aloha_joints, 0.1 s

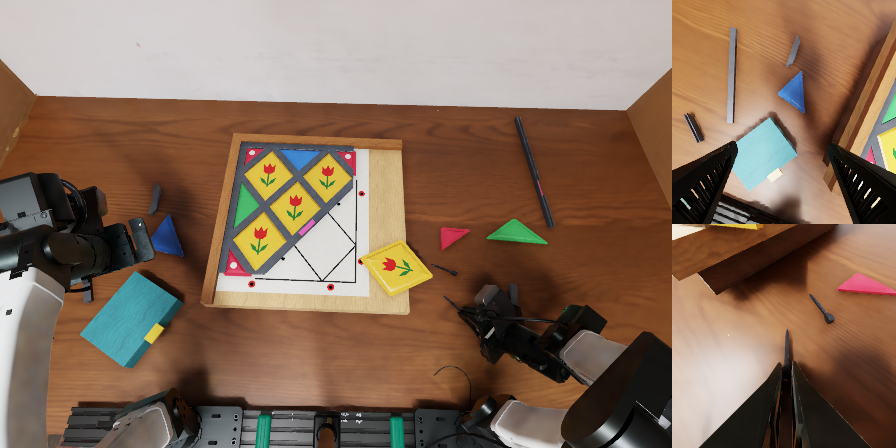R joints -43 88 20 -22 -51 -87, 206 -272 13, 56 55 -63, 69 -72 -2, 9. L joints 21 70 58 -54 1 0, 267 356 174, 39 16 -91, 38 -93 0, 91. Camera 48 -1 751, 43 -1 -90, 1 -100 2
[0.372, 1.226, 1.016, -0.936, 0.018, 0.004, 1.00, -0.756, 1.531, 0.357, -0.387, -0.895, -1.527, 0.10]

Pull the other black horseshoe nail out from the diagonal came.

[0.372, 1.226, 1.016, -0.936, 0.018, 0.004, 1.00, -0.757, 1.507, 0.360, -0.415, -0.896, -1.529, 0.24]
